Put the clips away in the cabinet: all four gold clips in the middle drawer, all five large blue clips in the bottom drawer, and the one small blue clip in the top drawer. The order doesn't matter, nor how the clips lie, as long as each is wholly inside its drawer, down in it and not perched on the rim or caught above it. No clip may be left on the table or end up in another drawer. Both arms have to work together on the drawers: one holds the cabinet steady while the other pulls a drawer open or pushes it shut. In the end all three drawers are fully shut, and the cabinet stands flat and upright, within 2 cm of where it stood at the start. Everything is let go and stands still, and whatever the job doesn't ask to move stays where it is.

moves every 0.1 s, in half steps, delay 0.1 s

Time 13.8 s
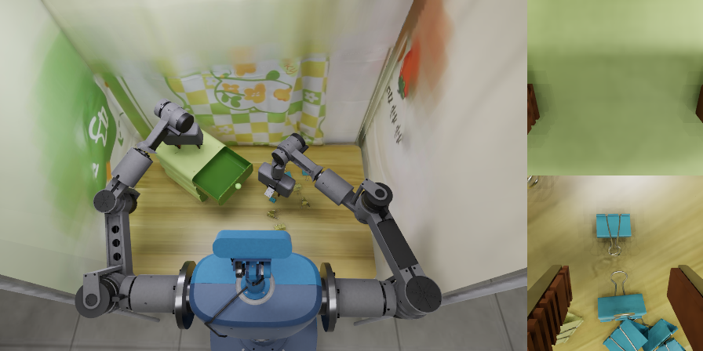C562 R500788386495600507417491555041 L420751416501598521600499499068

hold
R499524501
R497548500499498499500
R496560499
R494562497500498500500
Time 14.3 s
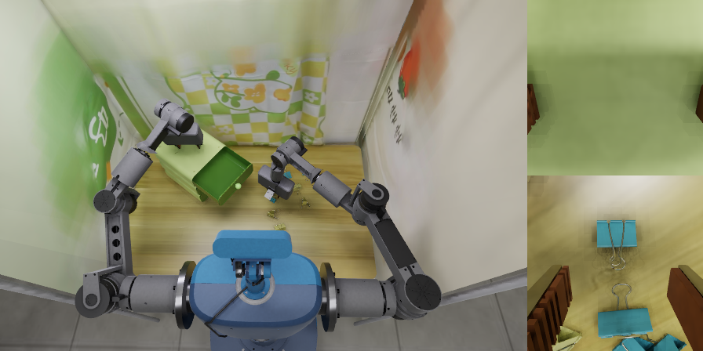C562 R500795386495600507416492554041 L420751416501598521600499499068

R496552499
R500544500
R500524500
R499506499
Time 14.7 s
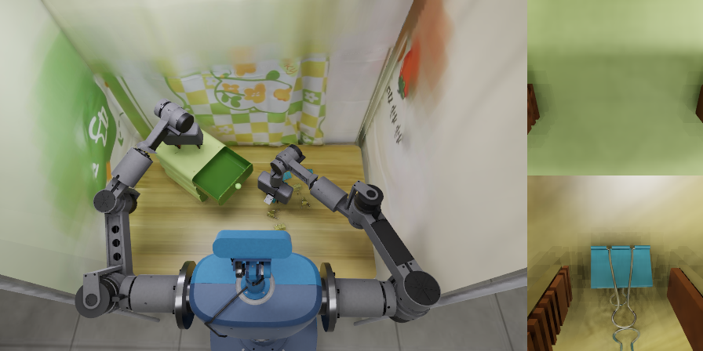C562 R500805385495600507416492554041 L420751416501598521600499499068

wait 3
R500502500
R500504500
R500504500
R500504500
R500506500
R500506500
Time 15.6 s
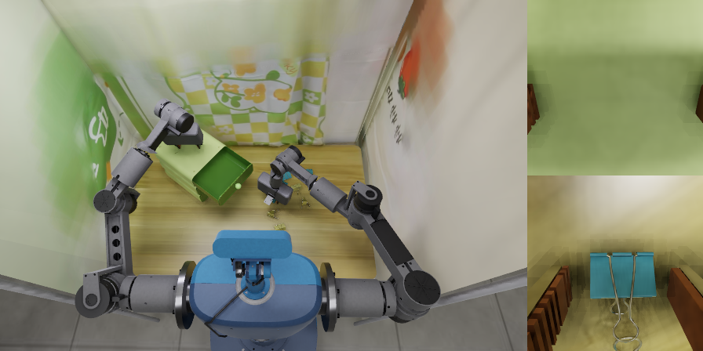C562 R500806385495600507416492554041 L420751416501598521600499499068

R500506500
R500504500
R500504500
R500506500 L500502500
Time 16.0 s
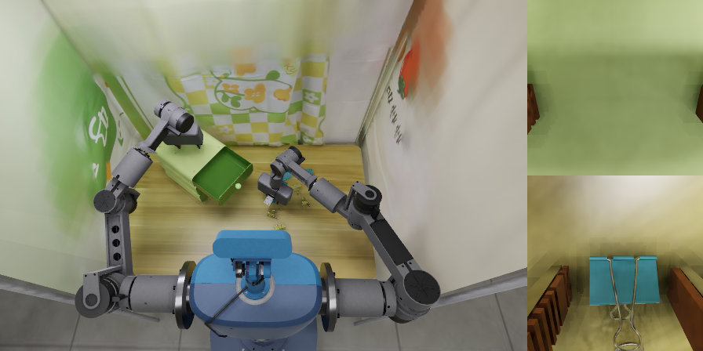C562 R500807385495600507416492554041 L420751416501598521600499499068

R500500500
R500500500
R500500500
R500498500
R500496500
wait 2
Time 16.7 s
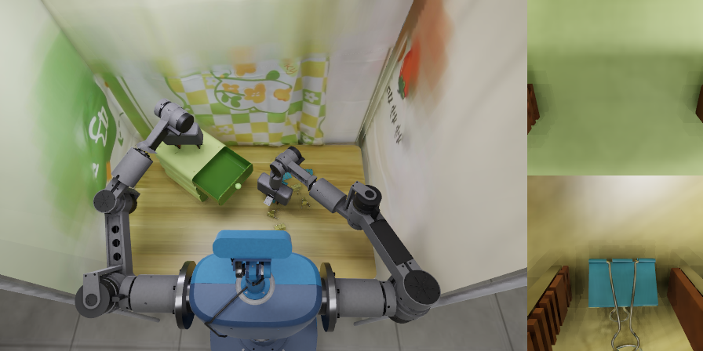C562 R499807385495600507416492553041 L420751416501598521600499499068

R500498500
R500498500500500500468
R500500500500500500468
R500500500500500500486
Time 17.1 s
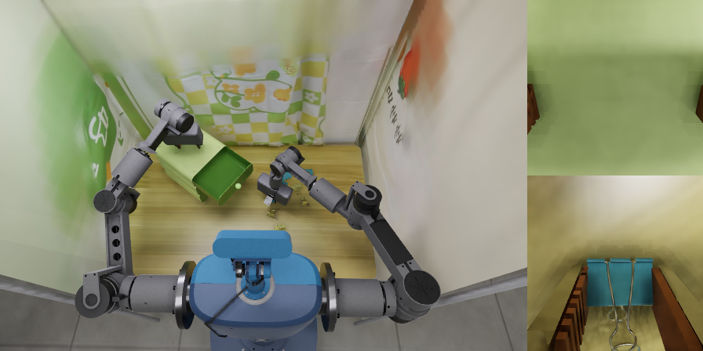C562 R499806385495600507416492553025 L420751416501598521600499499068

R500498500500500500486
R500500500500500500486
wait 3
L500500500
R500468500
R500434500500504503490
R500400500500506503490
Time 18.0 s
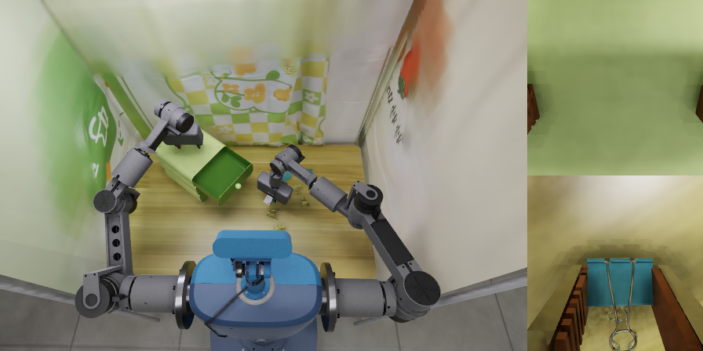C562 R499804385495600507416492553025 L420751416501598521600499499068

R501380501500506503490
R500372503501506504490
R500370503501506504490
R490372501503514509490
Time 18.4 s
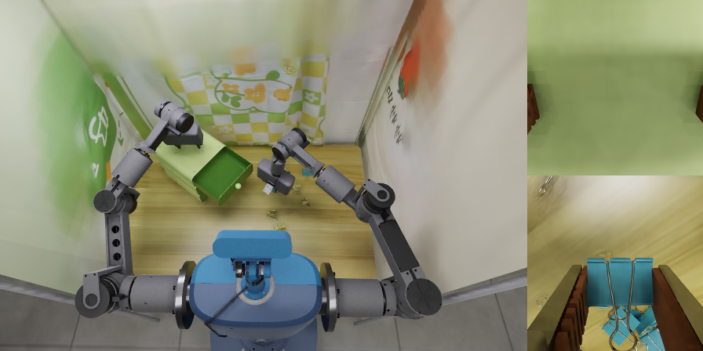C562 R499777385493599507419490558025 L420751416501598521600499499068

R479374501501520513490
R455398502500538525490
R431420503498554535490
R425448503494556540490
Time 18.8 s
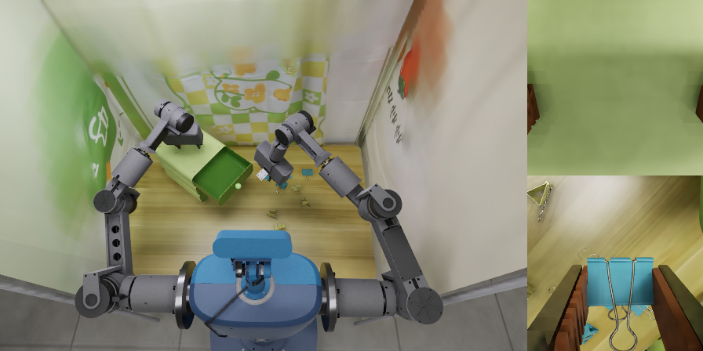C562 R494755385483598509433482572025 L420751416501598521600499499068

R425466503489556541490
R425476503487552541490
R424480504484552541490
R424482504480552542490
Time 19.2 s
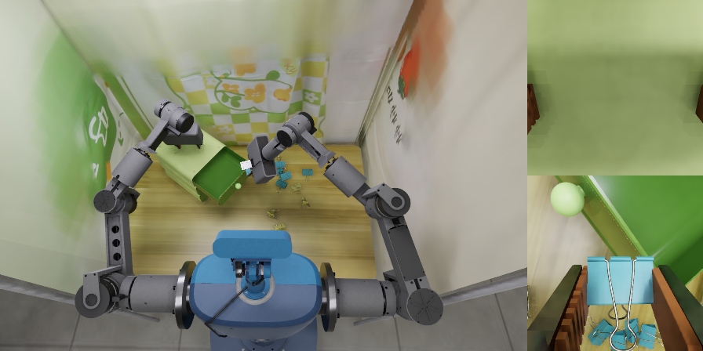C562 R475746386457589516482475595025 L420751416501598521600499499068

R424484502475550543490
R422492503472546543490
R418498504471544545490
R422520503472538541490
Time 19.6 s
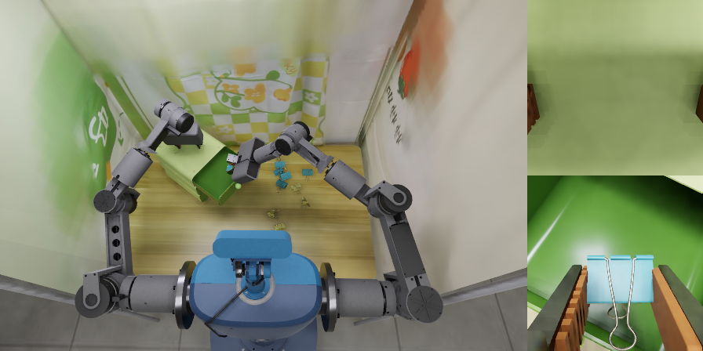C562 R461743387439577519520491598025 L420751416501598521600499499068

R429538505475530532490
R445562506484518521490
R456578504490508513490
R470574504494504506490
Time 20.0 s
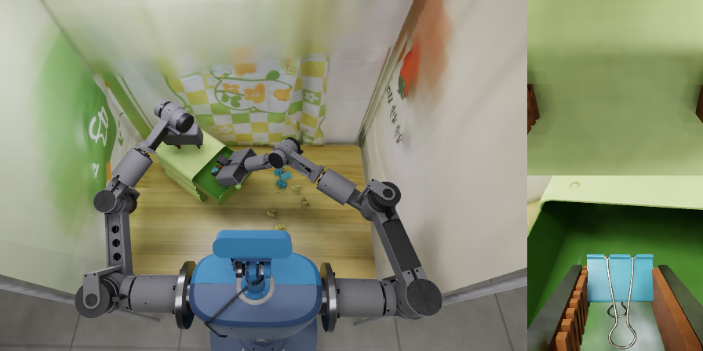C562 R445752389426563523542517589025 L420751416501598521600499499068

R477562502
R489534500500500500514
R496510499500500500514
R500500500500500500505
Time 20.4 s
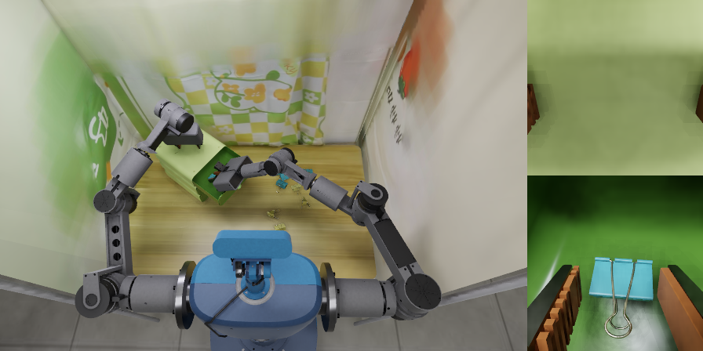C562 R442763389425563522543519588035 L420751416501598521600499499068

hold
hold
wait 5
R509480494
R516460488
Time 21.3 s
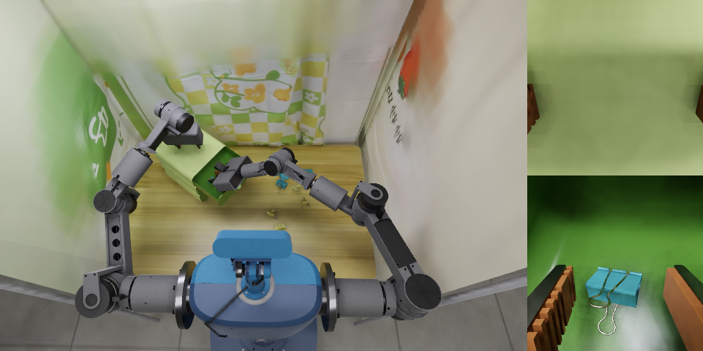C562 R442762389425563522542519588038 L420751416501598521600499499068

R533444482503506497500
R544434474504510496500
R558448474510516493500
R567466471511522492500
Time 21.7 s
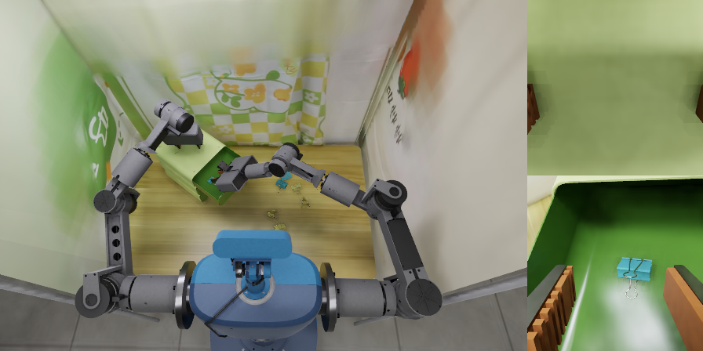C562 R447752384427563525546518587038 L420751416501598521600499499068

R574488473514526492500
R577504473517530492500
R573522474518530493500
R567536477518528493500
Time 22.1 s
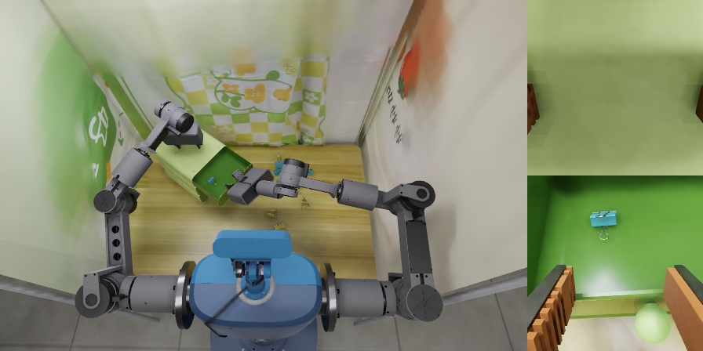C562 R462749377438564544564509576038 L420751416501598521600499499068

R540540486513518496471
R514540497507508499471
R503524500503504500491
R501508499
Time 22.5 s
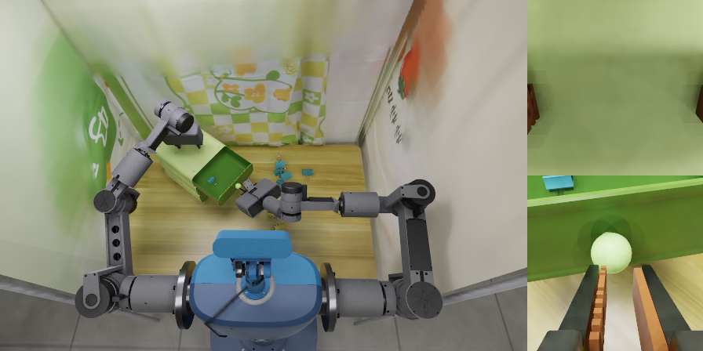C562 R471757375447561559575500566011 L420751416501598521600499499068

hold
hold
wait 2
R487498510
R476498518
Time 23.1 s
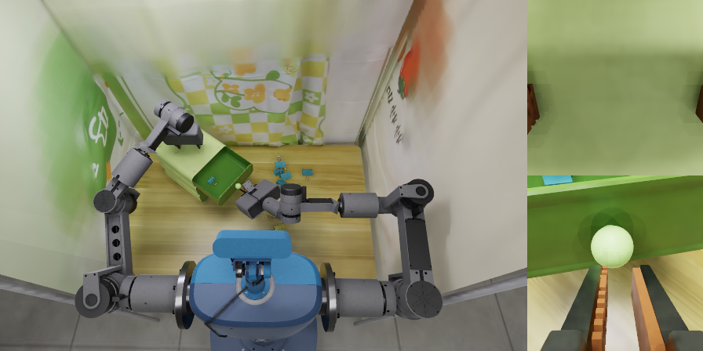C562 R471758375448561559575500566010 L420751416501598521600499499068

R463500525503494503500
R456502532506488506500
R443504544510484513500
R431504556514480517500
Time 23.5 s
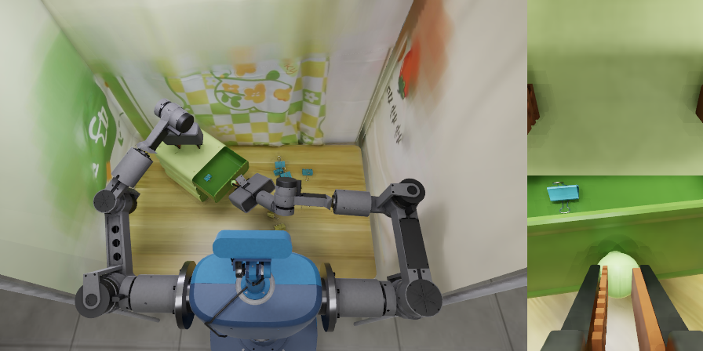C562 R463758382442557558571501570010 L420751416501598521600499499068

R430504557515480519500
R434504553514484517500
R453504535510490510500
R469504522506494506500
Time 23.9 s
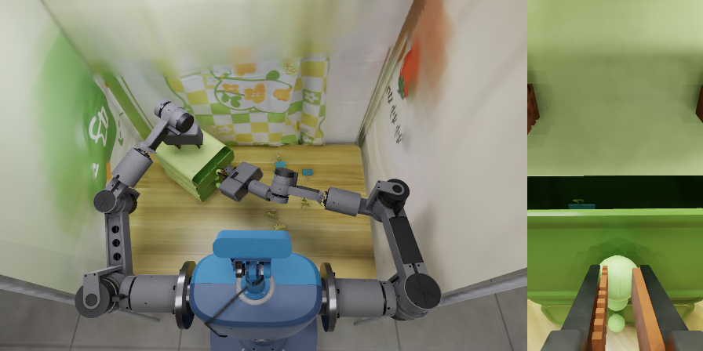C562 R449758393429543555562501579010 L420751416501598521600499499068

R477502517
R481502515
R489502508
R497500500
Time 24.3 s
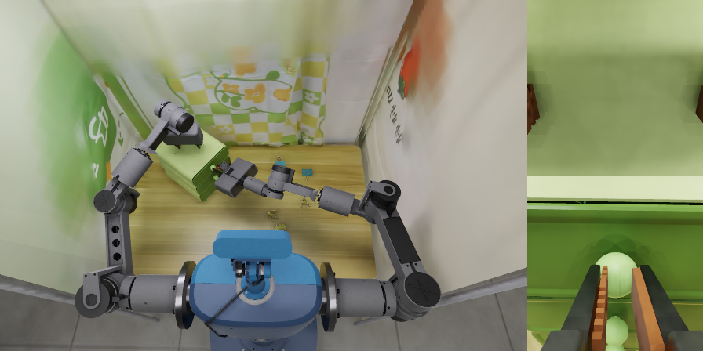C562 R444758397427540555560500580010 L420751416501598521600499499068

hold
hold
hold
R499500501
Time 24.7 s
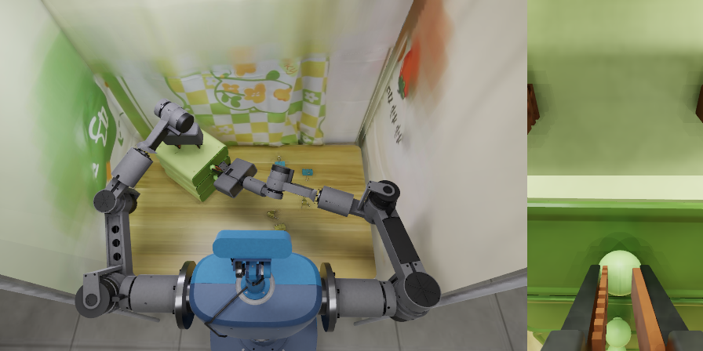C562 R444758397427540555560500580010 L420751416501598521600499499068

R496500501
R497500503
R496500504
R496500504
R500500500
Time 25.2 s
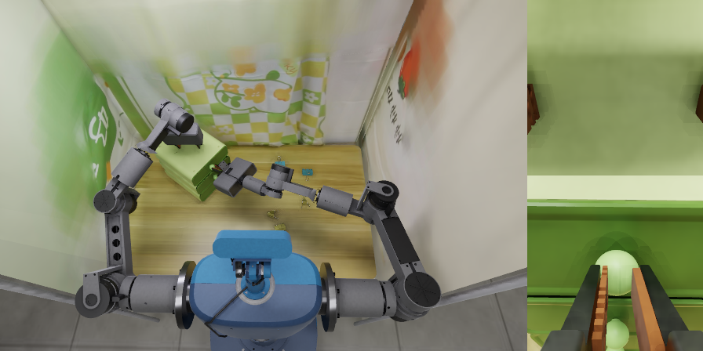C562 R444758397427540555560500580010 L420751416501598521600500499068

R500500500 L500502500
hold
hold
hold
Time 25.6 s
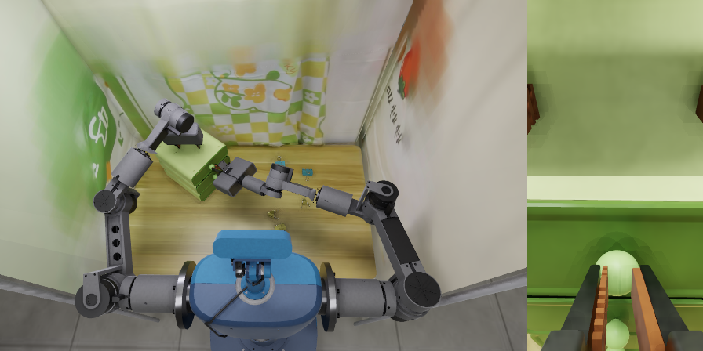C562 R443758398427540555560500580010 L420751416501598521600500499068

hold
R519502485500500500526
R537504472500500500526
R530548482500502489508
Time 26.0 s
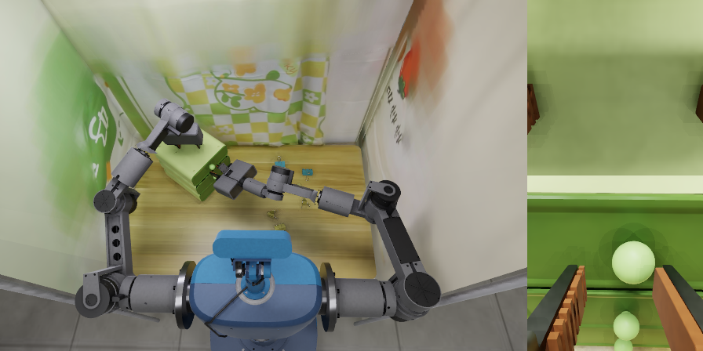C562 R445758394426540554559501581032 L420751416501598521600500499068

R514588492500504480500
R502578493499504484500
R499556496499502487500
R499528499499502493500
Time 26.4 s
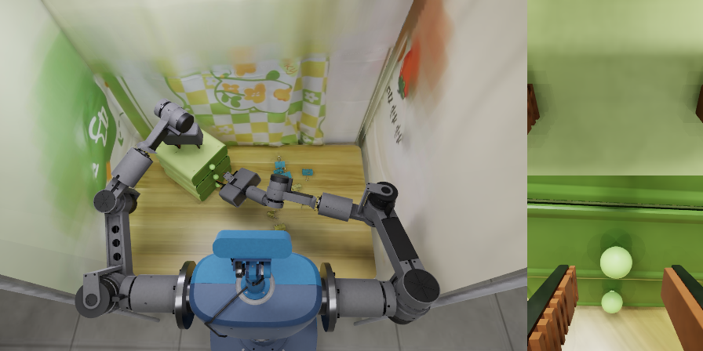C562 R449772393433548556561494579036 L420751416501598521600500499068

R499508499
hold
hold
hold
